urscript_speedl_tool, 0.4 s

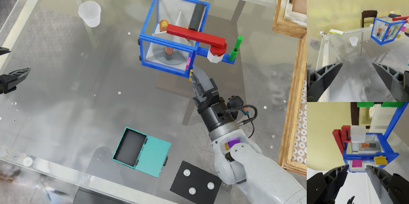R 104 708 329, -38 0 92, 0 100 0, 46. L -355 680 355, 53 58 62, 75 1 -66, 79. Camera 834, 0 94 34, 100 0 0

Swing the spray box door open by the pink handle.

speedl(in_tool([-0.001, 0.001, 0.065, 0.00, 0.00, 0.00]), a=5) # right
rq_move(124) # right
speedl(in_tool([0.000, 0.000, 0.000, 0.00, 0.00, 0.00]), a=5) # left
rq_move(0) # left
